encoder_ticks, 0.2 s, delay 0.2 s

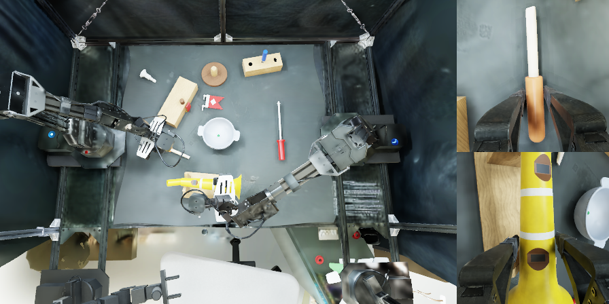R joints 32 35 -20 -35 77 43, -177 23 105, 46 31 -83, 88 -8 46, 39. L joints 3 -11 65 -38 17 61, -21 217 18, -17 -38 -91, -91 41 0, 19. Camera -266 -8 1058, 21 -1 -98, -1 -100 1
2413,2442,1822,1649,2923,2532,39,2080,1924,2792,1618,2242,2745,19

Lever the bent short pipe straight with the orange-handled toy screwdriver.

2412,2443,1827,1648,2917,2534,0,2079,1888,2777,1698,2285,2661,0
